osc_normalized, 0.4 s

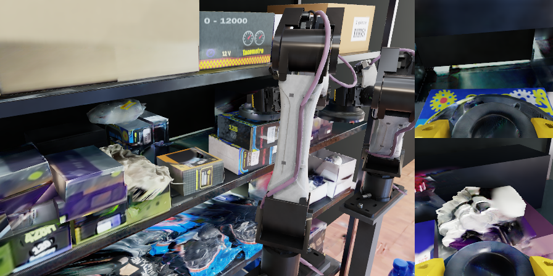R 206 -392 207, 94 -32 -12, -32 -95 -1, 52. L 320 -128 211, 98 -5 -19, -6 -100 -3, 48. Camera -245 586 420, 70 -63 -34, -67 -74 0

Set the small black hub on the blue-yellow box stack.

[0.000, 0.000, 0.000, 0.000, 0.000, 0.000, 0.27, -0.012, -0.003, -0.100, 0.065, 0.039, -0.019, 0.35]
